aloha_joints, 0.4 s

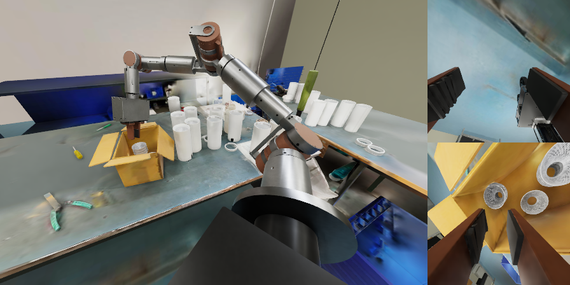R joints 28 69 -44 -40 154 91 0, 676 -283 197, -13 35 -93, 34 -86 -37, 22. L joints -118 -65 105 -115 -40 130 -44, 579 454 -47, 2 1 -100, 0 -100 -1, 72. Torso joints 310. Base. Head -55 34. Camera 116 -59 514, 47 -67 -57, -82 -58 0
[-2.064, -1.140, 1.839, -2.008, -0.700, 2.270, -0.770, 1.00, 0.490, 1.201, -0.761, -0.698, 2.695, 1.581, 0.003, 0.31, 0.310, 0.000, 0.000, 0.000, -0.951, 0.600]

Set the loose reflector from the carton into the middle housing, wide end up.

[-2.064, -1.140, 1.839, -2.008, -0.700, 2.270, -0.770, 1.00, 0.363, 1.150, -0.661, -0.839, 2.566, 1.404, 0.042, 0.31, 0.310, 0.000, 0.000, 0.000, -0.949, 0.600]
